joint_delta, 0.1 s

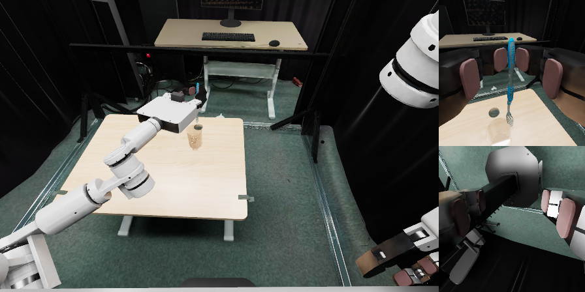R joints 12 111 6 114 -115 -112 93, 158 -381 237, -22 48 -85, -22 -87 -43, 101. L joints -109 -82 147 -102 38 44 -58, 796 74 318, 91 -38 -16, -39 -92 -1, 19. Torso joints 197. Base. Camera 63 -2 791, 67 -1 -74, -1 -100 1

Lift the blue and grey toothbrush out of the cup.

R451458570499531491496500 L562549441513567295471499 B500500500
